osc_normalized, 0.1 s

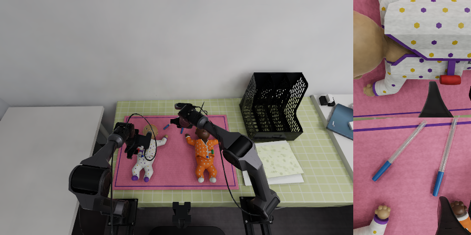R 396 9 90, 26 4 -96, -6 -100 -6, 26. L 271 252 85, 3 0 -100, -99 14 -3, 37. Camera -85 37 934, 53 1 -85, -2 -100 -2

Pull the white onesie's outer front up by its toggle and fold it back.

[-0.037, -0.040, 0.033, -0.022, 0.015, 0.111, 0.43, 0.000, 0.001, -0.009, 0.000, 0.000, 0.000, 0.25]
